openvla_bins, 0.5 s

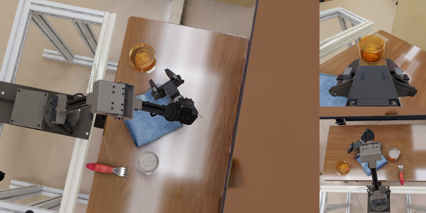R 1 -82 1132, -50 -68 54, 84 -54 8, 47. Camera 1170, 0 -15 -99

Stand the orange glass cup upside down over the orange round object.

131 131 119 123 131 127 241
